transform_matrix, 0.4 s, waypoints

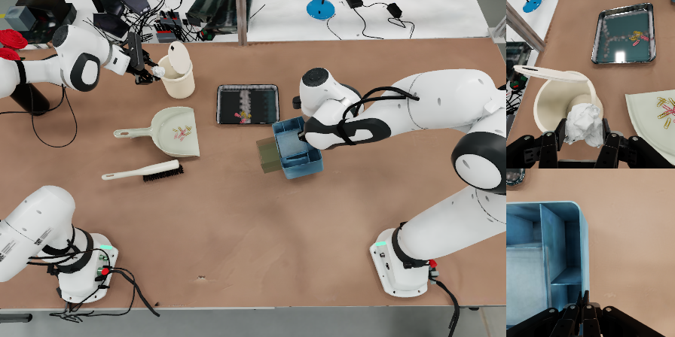R 362 -266 133, 0 -20 -98, 16 -97 20, 3. L 639 322 194, 31 -51 -80, -95 -13 -29, 51. Camera -192 -29 1141, 41 -1 -91, -2 -100 0
right matrix: 0.987 0.161 -0.004 0.362 0.156 -0.967 -0.202 -0.266 -0.037 0.199 -0.979 0.133; gripper: 0.003
left matrix: -0.039 -0.949 0.312 0.639 -0.852 -0.132 -0.507 0.322 0.523 -0.285 -0.803 0.194; gripper: 0.051

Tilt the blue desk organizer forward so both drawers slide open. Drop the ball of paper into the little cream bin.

right matrix: 0.982 0.187 0.007 0.360 0.187 -0.981 -0.055 -0.290 -0.003 0.055 -0.998 0.107; gripper: 0.000
left matrix: -0.055 -0.950 0.307 0.694 -0.858 -0.112 -0.501 0.311 0.510 -0.290 -0.809 0.179; gripper: 0.011
